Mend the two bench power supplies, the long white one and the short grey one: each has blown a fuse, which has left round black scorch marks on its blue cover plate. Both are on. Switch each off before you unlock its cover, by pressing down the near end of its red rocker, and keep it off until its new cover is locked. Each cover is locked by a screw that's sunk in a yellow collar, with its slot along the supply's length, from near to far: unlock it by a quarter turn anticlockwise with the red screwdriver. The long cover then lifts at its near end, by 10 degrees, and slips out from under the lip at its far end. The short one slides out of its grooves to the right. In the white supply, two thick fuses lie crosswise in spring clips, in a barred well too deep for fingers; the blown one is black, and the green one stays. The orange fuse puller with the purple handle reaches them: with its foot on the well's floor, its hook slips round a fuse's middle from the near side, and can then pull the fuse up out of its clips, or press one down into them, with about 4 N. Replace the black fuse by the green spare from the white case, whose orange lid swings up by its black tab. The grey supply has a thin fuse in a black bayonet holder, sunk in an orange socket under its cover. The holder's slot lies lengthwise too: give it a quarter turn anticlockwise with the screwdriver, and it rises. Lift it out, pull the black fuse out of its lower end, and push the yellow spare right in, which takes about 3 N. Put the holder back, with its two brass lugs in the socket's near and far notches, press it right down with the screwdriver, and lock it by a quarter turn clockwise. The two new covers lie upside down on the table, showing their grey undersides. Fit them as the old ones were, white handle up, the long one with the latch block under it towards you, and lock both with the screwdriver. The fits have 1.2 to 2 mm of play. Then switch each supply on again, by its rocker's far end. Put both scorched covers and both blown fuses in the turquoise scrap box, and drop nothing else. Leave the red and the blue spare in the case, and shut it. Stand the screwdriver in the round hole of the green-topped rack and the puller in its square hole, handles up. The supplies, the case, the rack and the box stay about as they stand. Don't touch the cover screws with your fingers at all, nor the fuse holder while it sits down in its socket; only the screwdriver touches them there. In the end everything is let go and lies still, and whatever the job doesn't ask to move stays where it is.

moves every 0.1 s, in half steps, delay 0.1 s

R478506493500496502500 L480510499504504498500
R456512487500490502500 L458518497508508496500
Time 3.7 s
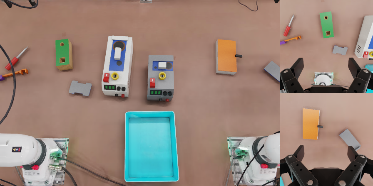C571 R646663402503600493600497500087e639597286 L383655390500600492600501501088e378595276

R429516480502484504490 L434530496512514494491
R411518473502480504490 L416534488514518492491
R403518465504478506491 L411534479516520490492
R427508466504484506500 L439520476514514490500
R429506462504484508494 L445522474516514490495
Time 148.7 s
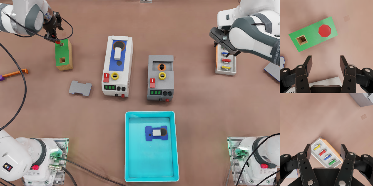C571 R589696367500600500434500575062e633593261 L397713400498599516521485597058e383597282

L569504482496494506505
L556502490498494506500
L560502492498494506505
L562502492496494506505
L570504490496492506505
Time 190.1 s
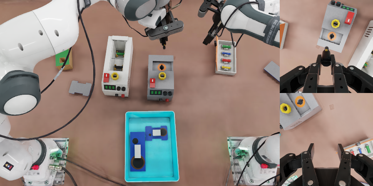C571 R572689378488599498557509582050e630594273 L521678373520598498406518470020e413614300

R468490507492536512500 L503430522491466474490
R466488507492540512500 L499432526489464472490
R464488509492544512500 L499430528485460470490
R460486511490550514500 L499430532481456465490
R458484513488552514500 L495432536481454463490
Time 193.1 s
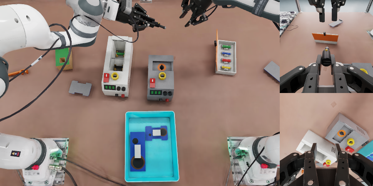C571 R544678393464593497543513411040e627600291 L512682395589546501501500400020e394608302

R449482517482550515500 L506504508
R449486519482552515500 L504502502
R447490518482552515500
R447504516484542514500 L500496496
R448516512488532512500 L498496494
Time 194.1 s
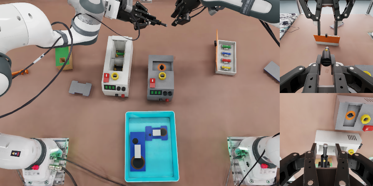C571 R533682396459591498503499400040e624603297 L514682397590544501501500400020e394609305

R474504503500504508500 L496500496
R474508503502504508500 L496500496
R472510503502504508500 L496500496
R476506503502504508500 L496500496
R480502501502504508500 L496500496
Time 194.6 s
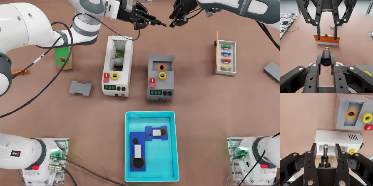C571 R531684396458591498503499400040e624604298 L514682397590544501501500400020e394609304

R484496502502504506500 L496500496
R486494500502504506500 L496500496
R486494500502504506500 L496502496
R486494500502504506500 L496502496
R488494498500502506500 L496502498
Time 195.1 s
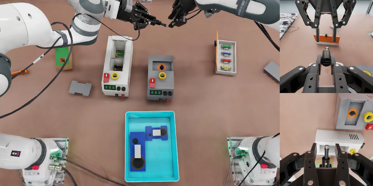C571 R530684397457590499502499400040e623604299 L513682397590544501501500400020e394609304

R494496496
hold
hold
hold
R502500496
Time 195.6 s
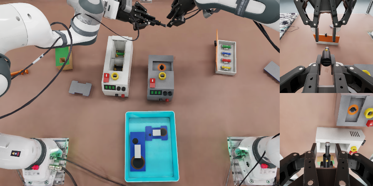C571 R529684397455590499500499400040e623604299 L513682397590545500500500400020e394609304

R502500496
R502500496
hold
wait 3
R502498498
hold
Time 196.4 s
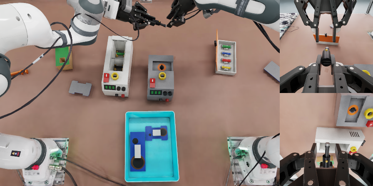C571 R529684397456590499501499400040e623604299 L513682397590545500500500400020e394609304

hold
hold
hold
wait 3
R500500500500502502500
R500500498500504504500
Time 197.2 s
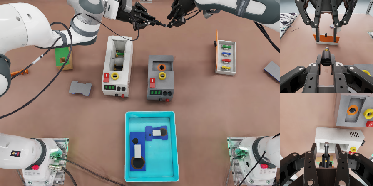C571 R529684396455589499501499400040e623604298 L513682397590545500500500400020e394609304

R498508498
R496514496
R494518498
R490520498
R486520498
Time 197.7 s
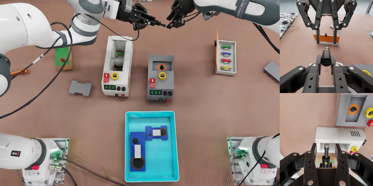C571 R529686396454589500499499400040e623603298 L513682397590545500500500400020e394609304

R482520499
R482516499
R482516501
R482518503
R482516505
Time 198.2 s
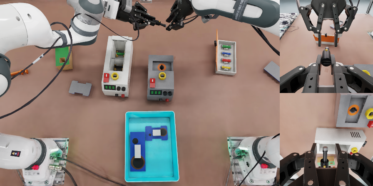C571 R528688395455589500499500400040e623603298 L513682397590545500500500400020e394609304

R480516505
R480516507
R480516507
R482514509
R482514509
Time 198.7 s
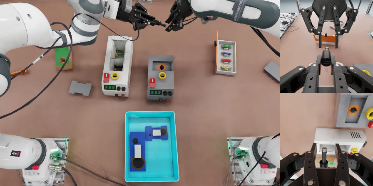C571 R528689395455589500499500400040e623603298 L513682397590545500500500400020e394609304

R482512509
R482512509
R482512509
R484510510
R486504510498500500460
R490498510500500500460
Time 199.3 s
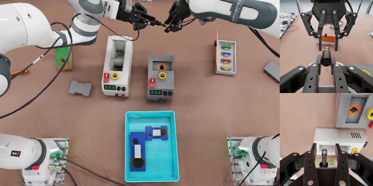C571 R526691395454589500499499400037e622604299 L513682397590545500500500400020e394609304

R494494508500500500462
R500496502500500498478
R502496500500500498488
R504498498500500498488
R504498496500500498488
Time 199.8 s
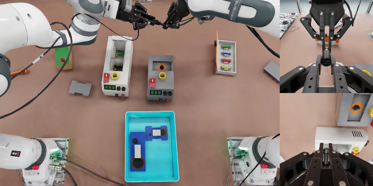C571 R525691396454589500500500400012e622605300 L513682397589545501501500400020e394609304

R504498496
R504498496
R504498496
R504498496
R502498496
R502498496
R502498496
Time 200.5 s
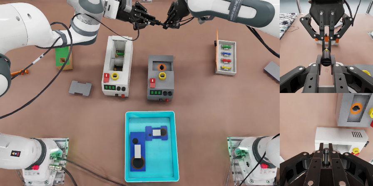C571 R525691396454589500500500400012e622605300 L513682397589545501500500400020e394609304

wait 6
R506500498
R508502498
R516506498
R522510499
R528514499
R534516499
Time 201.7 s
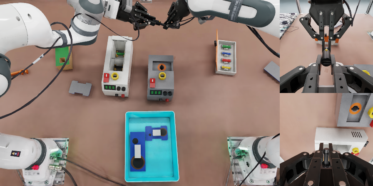C571 R526691396454589499499499400012e622605300 L513682396589545500500500400020e394609304

R540518499
R546520499 L498498502
R548522501 L496498504
R546520501 L496498504
R552526500 L498498504
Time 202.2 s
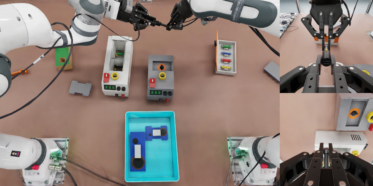C571 R531694396456590499499498400012e623604299 L513682396589545500500500400020e394609304

R560530500 L498498502
R551534477508486502490
R537534459514474500490
R510528436518462501490
R488520424522456499490
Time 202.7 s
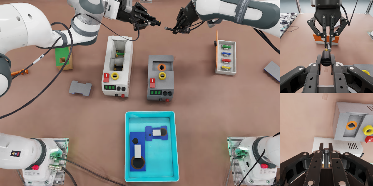C571 R538699392458591497509501400012e625603297 L513682396589545500500500400020e394609304

R476516419524452499490
R472514419526450499490
R474516421526450497490
R478518423526450495490
R480518425526450493490
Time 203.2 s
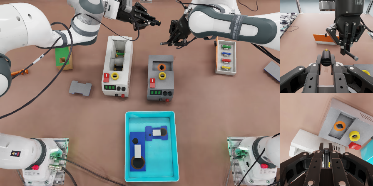C571 R530701376461592495540512409012e624600291 L513682397589545500500500400020e394609304

R482518427528448493490
R482518425526448493490
R484518426526448493490
R486518424526448495490
R486516422526446495490
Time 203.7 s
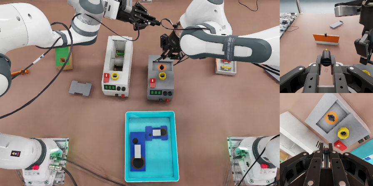C571 R523704361467594495567519428012e622598284 L513682396589545500500500400020e394609304

R488516420524446495490
R490516418524446495490
R490514418524446495490
R490514418524446495490
R498510444518462497490
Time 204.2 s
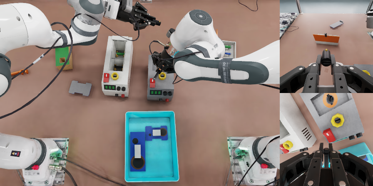C571 R518707343473596495587522457012e621597278 L513682397589545500500500400020e394609304

R498508444518462497490
R498510442518458497490
R499508456516464498490
R498508446514462498490
R498508438516458498490
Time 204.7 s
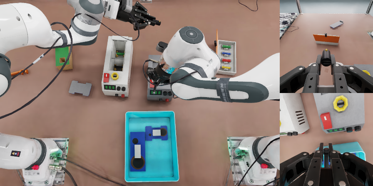C571 R515708330477597495595521479012e621596274 L513682397589545500500500400020e394609304

R499506450514464498490
R500508442514462498490
R500508436516458498490
R503506450514464498490
R504506442514460498490
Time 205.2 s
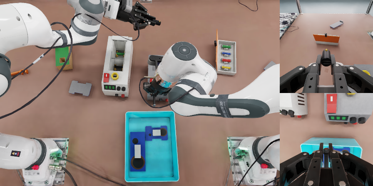C571 R513710318481598495598519500012e621596271 L513682397589545500500500400020e394609304

R504506436514456498490
R505504450512464498490
R508506442512460498490
R508506436512456496490
R509504450510464498490
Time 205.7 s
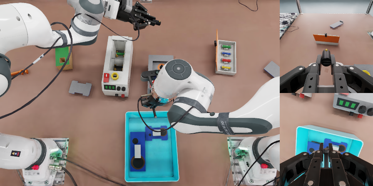C571 R511712304485599496595516526012e621595267 L513682397589545500500500400020e394609304

R512504442510460498490
R516504436510456496490
R515504450510462496490
R518504440510460496490
R518504434510456496490
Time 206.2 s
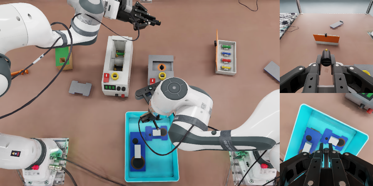C571 R511714292488599496588513545012e621595264 L513682397589545500500500400020e394609304

R520502449508462496490
R520502443508460496490
R522502437508456496490
R519502451506462498490
R522502443508460496490
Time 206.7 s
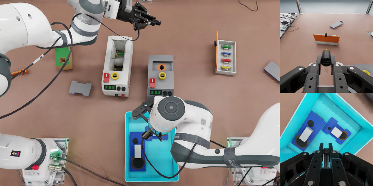C571 R513715277492600496574508567012e622595260 L513682397589545500500500400020e394609304

R524502437508456496490
R521502451506462496490
R520502445506460496490
R520504439506456496490
R517502450506462498490
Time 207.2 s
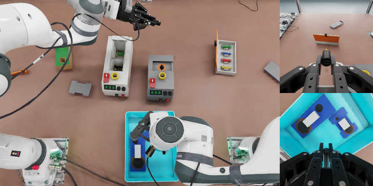C571 R515717264497600497557504582012e623595257 L513682396589545500500500400020e394609304

R518518446506460498490
R518532446506460498490
R515536452504462498490
R507558460500470500490
R497580468498476500490
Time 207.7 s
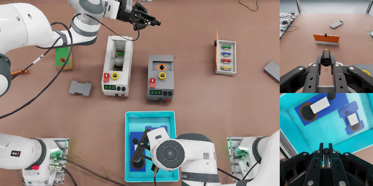C571 R519721254501600502539498592012e621595258 L513682396589545500500500400020e394609304

R493580478494482502490
R491594478490490500490
R489602480488496502490
R488588484490498502490
R490596484490500502490
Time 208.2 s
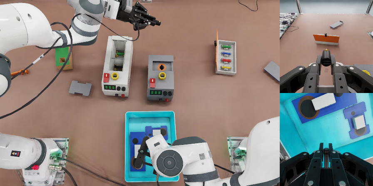C571 R519734253500600504532496595012e613598266 L513682396589545500500500400020e394609304

R492598486490500500490
R492586486492500500490
R494584484492500500490
R490576484492500502490
R488568486494500502490
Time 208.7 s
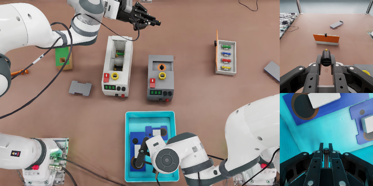C571 R519746253501600502532498595012e604602275 L513682396590545500500500400020e394609304

R488560486494498502490
R488552488
R490546488
R490542490
R492540490
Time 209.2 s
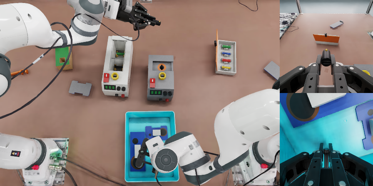C571 R519754252500600501532499595012e598606279 L513682396590545500500500400020e394609304

R492536490
R492536490
R492536490
R492534490
R494530490
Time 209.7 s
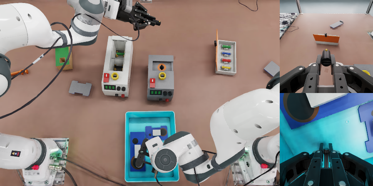C571 R519757252500600501532499595012e595608280 L513682396590545500500500400020e394609304

R494526490
R494522492
R494520492
R494520492
R496518492
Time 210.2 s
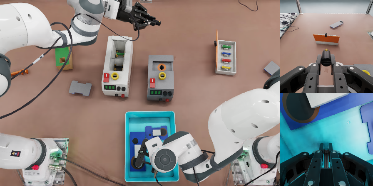C571 R518759252500600501532499595012e594609280 L513682396590545500500500400020e394609304

R498514494
R498508496
hold
R498496502
R500494502
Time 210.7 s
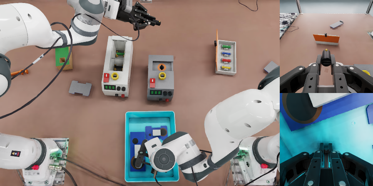C571 R518761251500600499532501595012e592611281 L513682396590545500500500400020e394609304

R502496502
R502496502
R502496502
R502496502
R502496502
R502496502
R502496502
R502496502
R502496502
R502496502
R502496502
R502496502
R502496502
R502496502
R504496502500500498522
R504498500500500498522
R506500500500500498522
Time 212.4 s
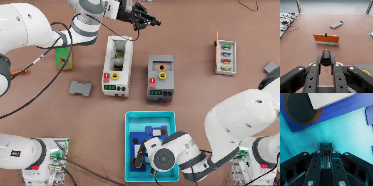C571 R517761251499600499532501595021e592610280 L513682396590545500500500400020e394609304

R506500500500500498512
R506500500
R504500500
hold
hold
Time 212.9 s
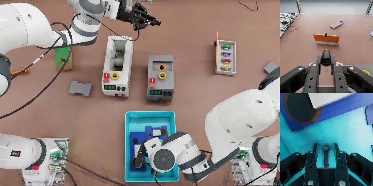C571 R518761251500600500532500595034e592610280 L513682396590545500500500400020e394609304

hold
hold
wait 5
R502484500
R502470500
R502440502
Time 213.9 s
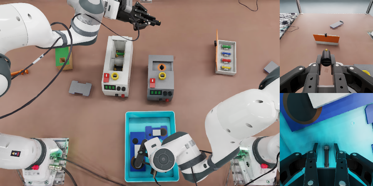C571 R518759250500600499533501594034e594609280 L513682396590545500500500400020e394609304

R502416504
R502398508
R504392510
R506390514506498502500
R506390514506498502500
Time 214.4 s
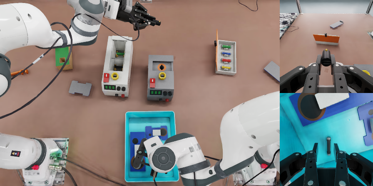C571 R518745249501600497533502594034e604603275 L513682396590545500500500400020e394609304

R517392533506510504500
R529392551506522504500
R546404573508534504500
R555412590510542504500
R559418594510546506500
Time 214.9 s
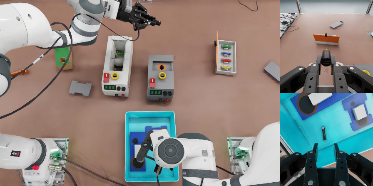C571 R525726256503600496548502588034e623596257 L513682396590545500500500400020e394609304

R559418596508550506500
R559418594508550506500
R557416590506550506500
R554420580506550506500
R550426573504550506500
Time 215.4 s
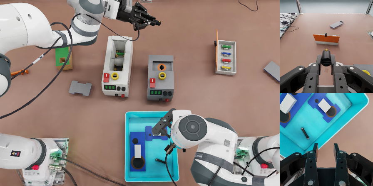C571 R537716271503600498571499570034e638596241 L513682396590545500500500400020e394609304

R536440559504540506500
R536444559504540506500
R538446561504542506500
R530452553502536506500
R534450559502538506500
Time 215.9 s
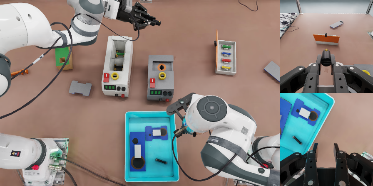C571 R548707283503600499588498547034e646600231 L513682396590545500500500400020e394609304

R538450561502542506500
R530456553502536506500
R536458559502540506500
R542460563502544504500
R532464553502536504500
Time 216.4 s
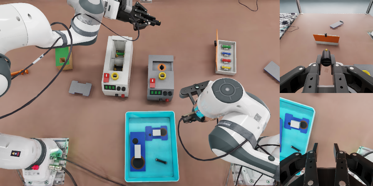C571 R556703293502600499597498525034e648602226 L513682396590545500500500400020e394609304

R538464559504538504500
R542466565504542504500
R534470555504536504500
R542472563504538502500
R548472569504542502500
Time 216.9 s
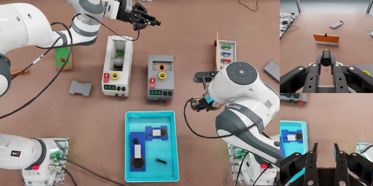C571 R563700301501600498600499504034e647604222 L513682396590545500500500400020e394609304

R538474557506534502500
R544478565506538500500
R552480572506542500500
R542480561506534498500
R550484569506536498500
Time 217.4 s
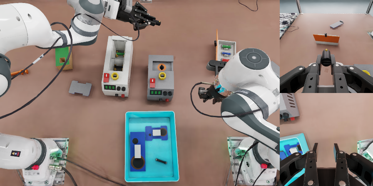C571 R571700310499600497598500479034e644605220 L513682396590545500500500400020e394609304

R554488576506540498500
R546488565506534498500
R550494573506536498500
R552498580508540498500
R542498571508534496500
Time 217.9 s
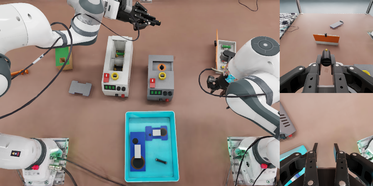C571 R581701320499600497589500455034e639605220 L513682396590545500500500400020e394609304

R546506577506536496500
R548512583506538496500
R538512575504532498500
R542520581502534498500
R544526585502538498500
